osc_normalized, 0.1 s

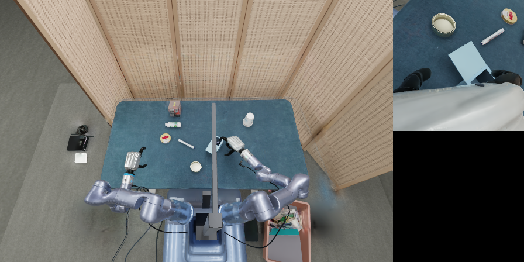R 408 -114 149, -6 68 -73, 88 38 28, 89, tips -2 80 135, -9 154 141, -21 78 98, -34 85 78, -49 82 69. L 315 366 200, 47 -40 -79, 86 1 51, 89, tips -11 74 138, -1 150 141, 12 80 93, 28 85 80, 45 83 72. Camera -127 32 1411, 46 2 -89, 2 -100 -1

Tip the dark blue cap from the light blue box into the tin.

[0.023, -0.028, -0.032, 0.046, 0.023, -0.095, -0.97, 0.000, 0.000, 0.000, 0.000, 0.000, 0.000, 0.000, 0.000, 0.000, 0.000, 0.000, 0.000, 0.000, 0.000, 0.000, 0.000, 0.000, 0.000, 0.000, 0.000, 0.000, -1.00, 0.000, 0.000, 0.000, 0.000, 0.000, 0.000, 0.000, 0.000, 0.000, 0.000, 0.000, 0.000, 0.000, 0.000, 0.000]
